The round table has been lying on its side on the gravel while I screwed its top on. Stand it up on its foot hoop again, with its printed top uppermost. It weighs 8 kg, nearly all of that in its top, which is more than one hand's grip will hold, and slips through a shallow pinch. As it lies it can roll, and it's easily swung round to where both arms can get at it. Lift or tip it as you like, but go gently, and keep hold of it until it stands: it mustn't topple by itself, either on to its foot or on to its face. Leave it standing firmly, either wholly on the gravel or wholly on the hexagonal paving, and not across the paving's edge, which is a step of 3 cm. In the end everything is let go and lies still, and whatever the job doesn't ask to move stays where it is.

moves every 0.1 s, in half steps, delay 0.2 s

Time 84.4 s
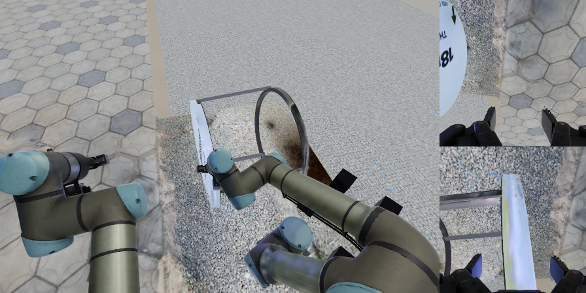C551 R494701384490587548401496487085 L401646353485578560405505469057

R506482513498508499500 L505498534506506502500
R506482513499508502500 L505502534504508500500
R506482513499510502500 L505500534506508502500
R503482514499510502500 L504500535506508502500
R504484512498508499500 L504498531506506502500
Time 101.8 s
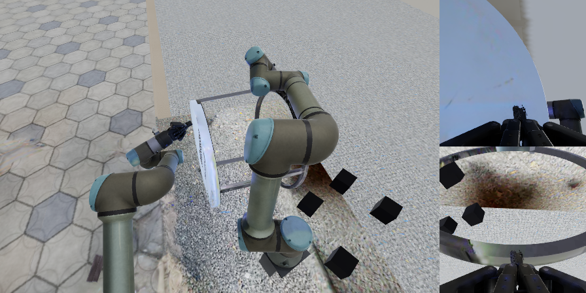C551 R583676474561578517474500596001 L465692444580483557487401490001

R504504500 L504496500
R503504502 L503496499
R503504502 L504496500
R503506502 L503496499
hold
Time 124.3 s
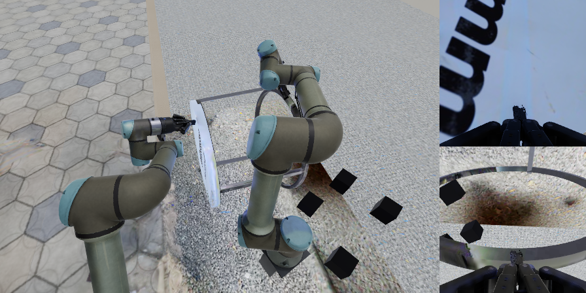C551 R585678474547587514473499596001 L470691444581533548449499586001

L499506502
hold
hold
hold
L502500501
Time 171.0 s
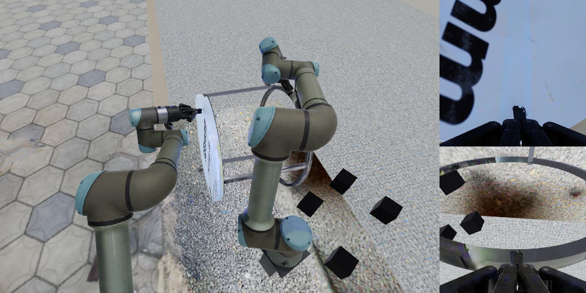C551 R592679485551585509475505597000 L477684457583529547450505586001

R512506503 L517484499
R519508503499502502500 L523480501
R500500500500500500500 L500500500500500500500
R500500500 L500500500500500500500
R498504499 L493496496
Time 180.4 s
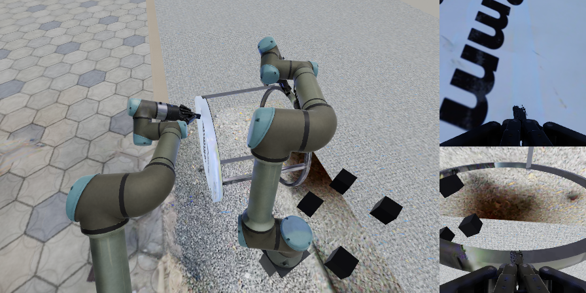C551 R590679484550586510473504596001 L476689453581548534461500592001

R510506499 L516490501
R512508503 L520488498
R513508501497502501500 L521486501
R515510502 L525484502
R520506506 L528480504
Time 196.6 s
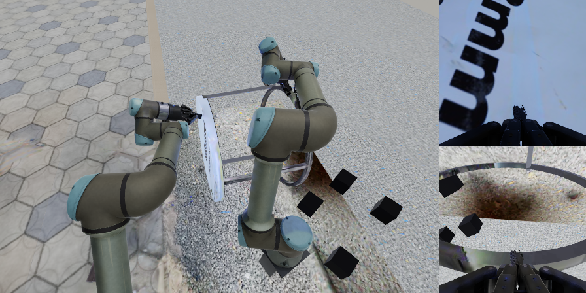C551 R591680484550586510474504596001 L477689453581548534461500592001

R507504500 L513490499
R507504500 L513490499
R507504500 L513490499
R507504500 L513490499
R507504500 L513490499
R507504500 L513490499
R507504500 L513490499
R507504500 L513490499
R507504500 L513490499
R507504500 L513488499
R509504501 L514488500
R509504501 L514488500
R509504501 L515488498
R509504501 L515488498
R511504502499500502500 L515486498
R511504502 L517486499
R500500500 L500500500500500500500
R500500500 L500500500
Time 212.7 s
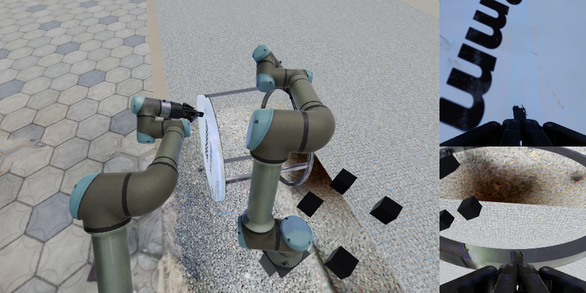C551 R594679485562577514473503596000 L480688454580548535460501591001

R506506499 L514488497
R506506499 L514488497
R506506499499502502500 L514488497
R507506500 L515488498
R507506500 L515488498
R507506500 L515488498
R506506499 L513490499
R506506499 L514488497
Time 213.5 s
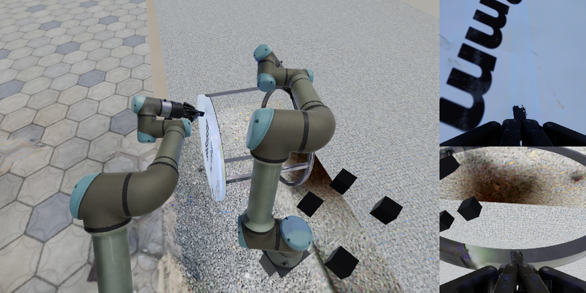C551 R595679485562577514474503596000 L480687454580548535460501591001

R506506499 L514488497
R506506499 L514488497
R506506499 L514488497
R507506500 L515488498
R500500500 L500500500500500500500
R500500500500500500500 L500500500
R499496497 L507494500
R494492494 L504498498
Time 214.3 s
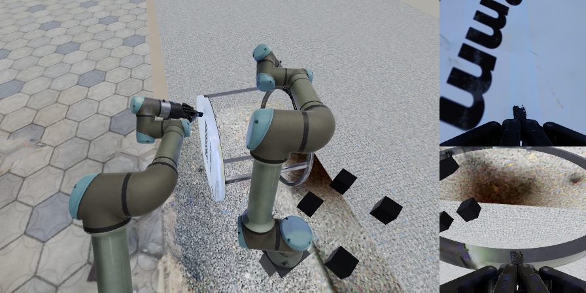C551 R592679485561578515473503596000 L478689455580549536459501591001

R490492494 L504496498
R492490495 L495496492
R492492497 L494496491
R498492499 L486504491
R498492499 L489502495
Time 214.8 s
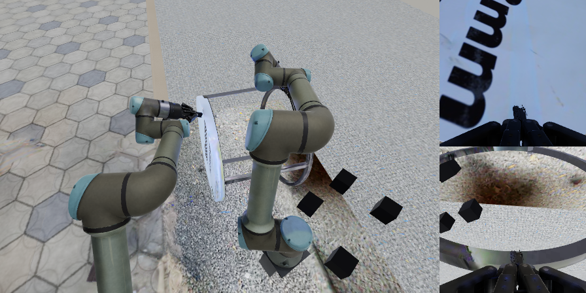C551 R591679484561578514473503596001 L477689454580548535460501591001

R500494500 L492500497
R500494500
R500494500
R500494500
R500494500
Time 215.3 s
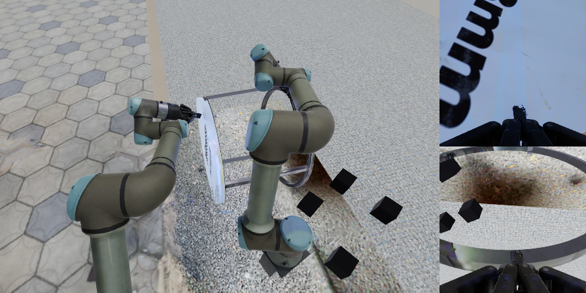C551 R591679484561578514473503596001 L476689454580548535460501591001

R500494500
hold
hold
hold
hold
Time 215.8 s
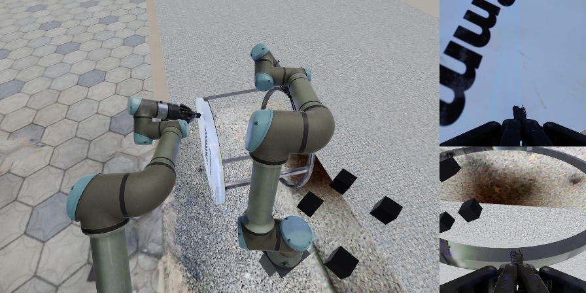C551 R591678484561578514473503596001 L476689453580548535460501591001

hold
L500500493503500502500
R500502500 L500500488505502503500
L498498485508504503500
L500498486508506503500
L501498484509504501500
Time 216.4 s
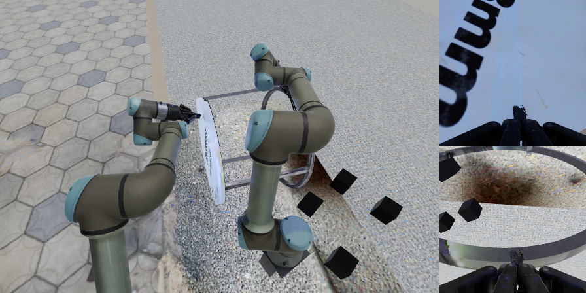C551 R591678484561578515473503596001 L476689452580549535461498592001

R500504500 L502498485508504503500
R500504496 L502498485508504503500
R502502494 L504496486508506503500
R503502488 L504498486508504503500
R503502488 L503498488508504503500
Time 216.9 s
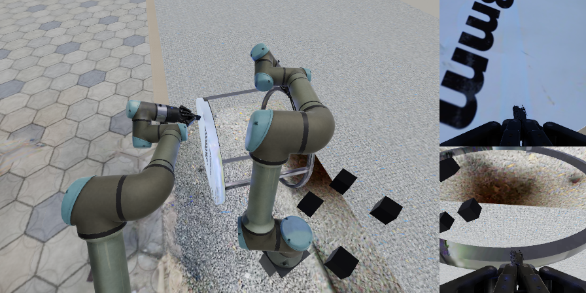C551 R591678483562577515473503596001 L476688448580548535464492593001

R502502485 L504500490506502502500
R503500488 L503500492504502500500
R502500489 L504498493504502500500
R502500489 L503498492
R501500491 L502498494504502500500
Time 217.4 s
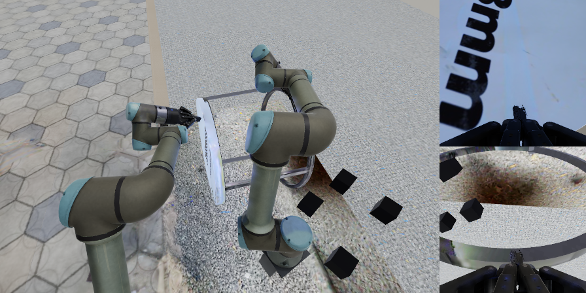C551 R591678481561578515473503596001 L476688446581547536466487593001

R501500491 L503500495
R502500494 L502498497503502502500
R502500494 L502500497
R502500494 L502500497503502502500
R500500493 L503500495
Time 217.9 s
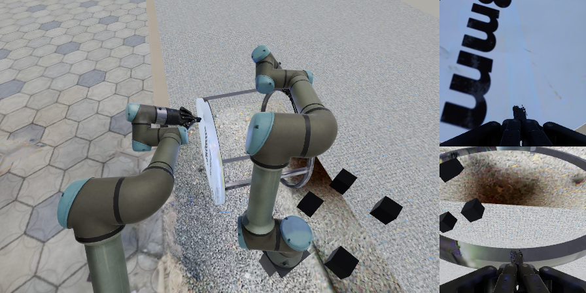C551 R592678479562577515473503596001 L477687445581547536467484593001

R500500493 L502498494503502499500
R502500494 L502500494503502499500
R500500496
R500500496 L501500498
R500500496 L502498497502502501500
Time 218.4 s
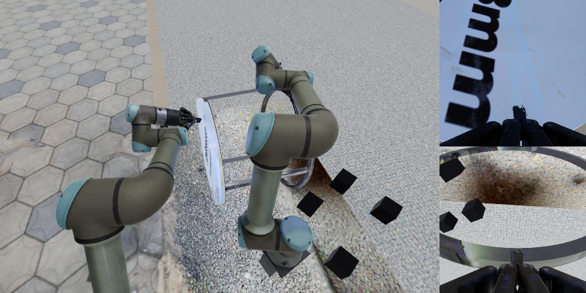C551 R592678478562577515473503596001 L477688444581546536469483593001

R500502496 L502498494503502502500
R500502496 L502500494
L502500494503502502500
R500500496
hold
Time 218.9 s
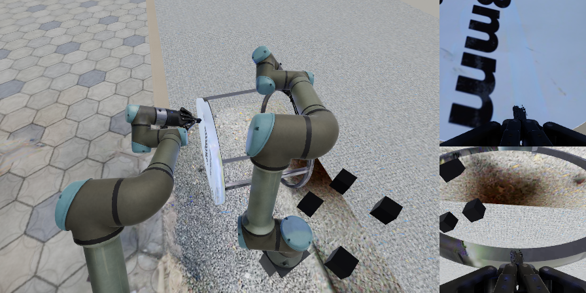C551 R592677477562577515473503596001 L477687443581546536470480593001

hold
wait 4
R502502501502500501500 L502500497
R502502501506500502500 L504500490501502498500
R502502501506500502500 L504498490
R500502500506500502500 L504498490501504498500
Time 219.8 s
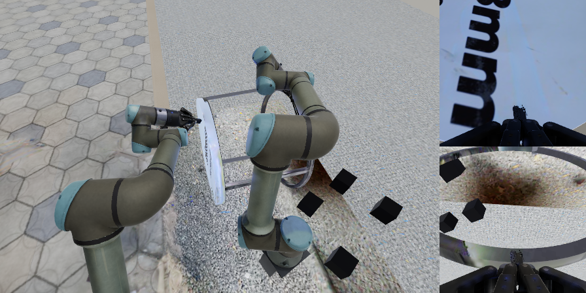C551 R592678477561578516473501596001 L478687441581546535471480594001

L501496491
R500502500506500502500 L501498491500504500500
L500498493
L500498496
L500496496
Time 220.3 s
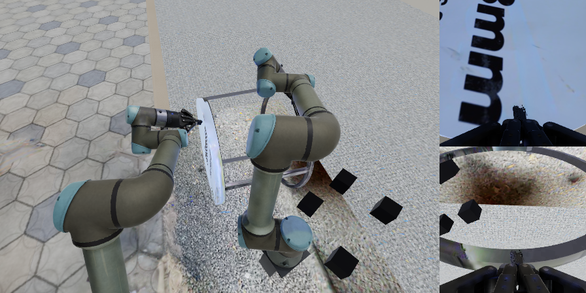C551 R592678477560578519473497596001 L478687440582546533473480594001

L502498494502502501500
L502498494
R502500501 L502498494
R502500501 L502498494
R502502501 L502498494500502500500
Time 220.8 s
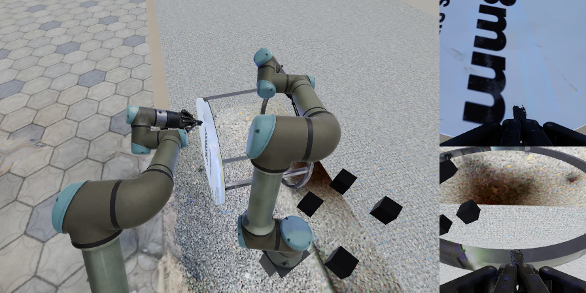C551 R592678477560578519473497596001 L478687439582546533474479594001

L502498497
L502498497
L502496497
L500496496500502500500
hold
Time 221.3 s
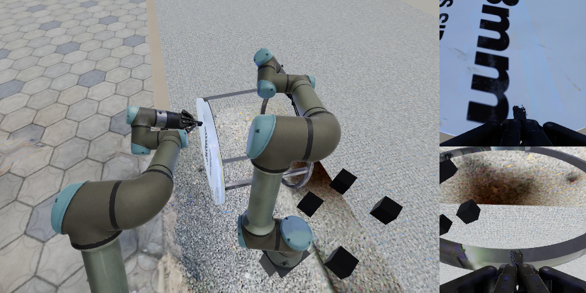C551 R592678477560577519473497596001 L479687437583546532475480595001

hold
L499496502
R501502498 L499496502
hold
hold
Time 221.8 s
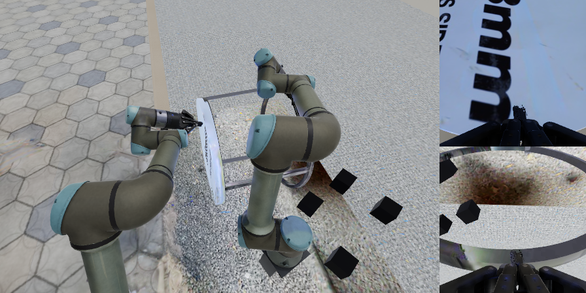C551 R592678477560578519473497596001 L479687437583546531476480595001

R501502498
hold
R501504498
R501504498
R501504498
R501504498
R501504498
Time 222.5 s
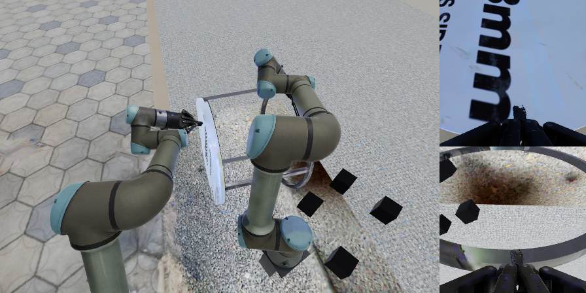C551 R592678477560577520473496596001 L479687437583546531476480595001

R501504498
R501504498
R501504498
R501504498
R501504498
R502504497
R502504494
R504502490
R503502488
R504502486502500501500
R504502486
R503502488
R502502489
R502502489
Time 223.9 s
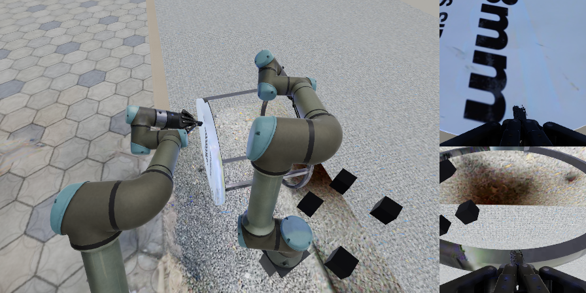C551 R593678475560577521473495596001 L479687437583546531476480595001

R503502488500500500500
R504502490
R503502492
R502502494
R503502492502502501500
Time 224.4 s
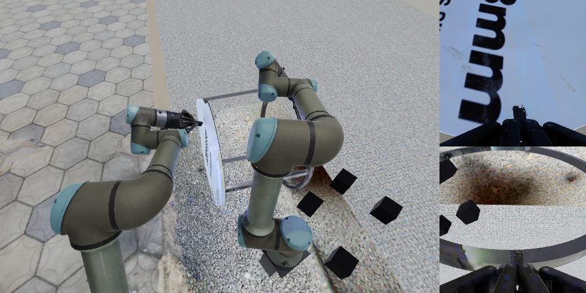C551 R593678473560577521473494596001 L479687437583546531476480595001

R503502492
R503502492
R503502492
R503502492
R503502492
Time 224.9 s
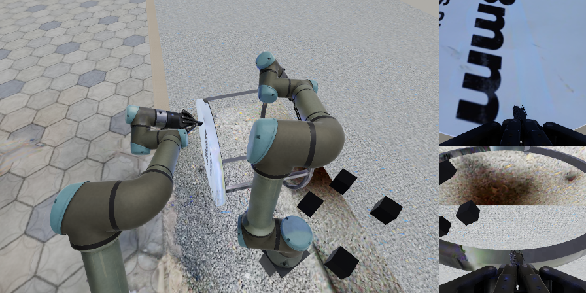C551 R593678472560577522474493596001 L479687437583546531476480595001

R503502492
R503502492
R502502494
R502502494502500501500
R502502494
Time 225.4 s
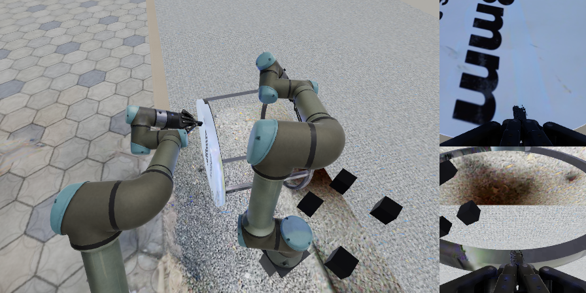C551 R593678471560577522474493596001 L479687437583546531476480595001

R503502495
R502502497
R502502497
R502502497
R502502497
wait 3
R503502495
R503502492
R505502489
R504502486500500500500
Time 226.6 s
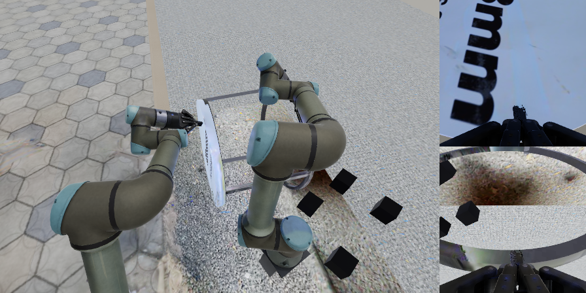C551 R593678470559577523474492596001 L479687437583546531476480595001

R504502490
R504502490
R504502490502500501500
R506502487
R505502489
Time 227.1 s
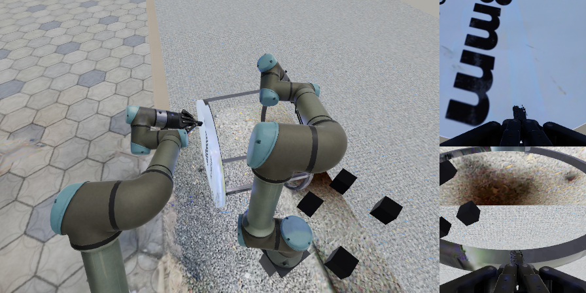C551 R594678469559577524473491596001 L479687437583546531476480595001

R504502490
R504502490
R504502490500502500500
R505502492
R505502492502500501500
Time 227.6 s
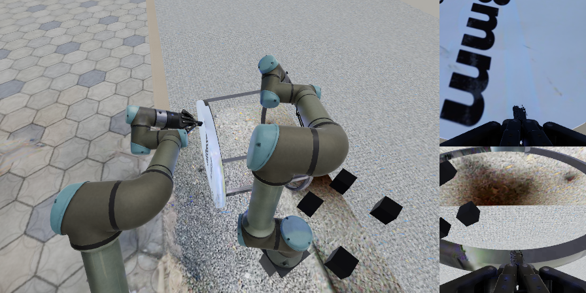C551 R594678467559577524473490596001 L479687437583546531476480595001

R505502492
R505502492
R504502493
R505502492
R505502492
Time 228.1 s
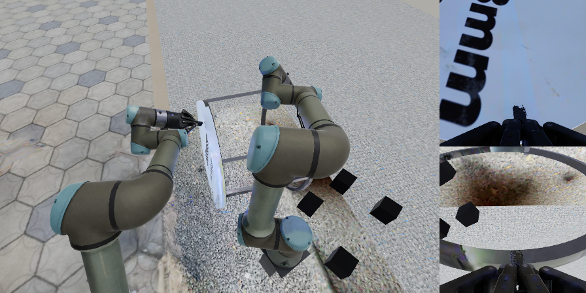C551 R594678466558577525473489596001 L479687437583546531476480595001

R505502492501502498500
R505502492
R505502492
R504502493
R505502496
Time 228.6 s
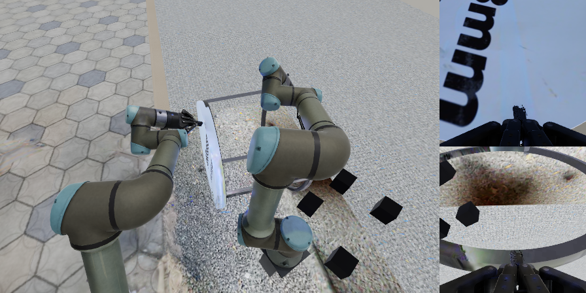C551 R594678464559577526473488596001 L479687437583546531476480595001

R505502496
R505502496
R505502496
R504502498
R504502498
R504502498
R504502498
R504502498 L502500501
R504502498 L502500504
R504502498 L504500505
R504502498 L504500505
R504504498 L504504505
R504504498 L503504507
R504504498 L503506507
